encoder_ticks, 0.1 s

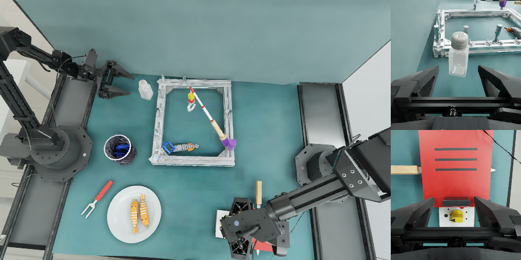R joints 29 18 11 8 78 -153, -196 -179 78, 1 -36 -93, -100 4 -2, 67. L joints 92 26 43 98 -78 -21, 282 274 69, -4 -97 -24, -100 4 2, 66. Camera -175 -21 802, 36 2 -93, 7 -100 1
2376,2256,2173,2143,2934,303,67,3097,2344,2541,3163,1155,1809,66

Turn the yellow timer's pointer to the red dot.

2371,2253,2164,2145,2946,299,68,3097,2344,2541,3163,1155,1809,66
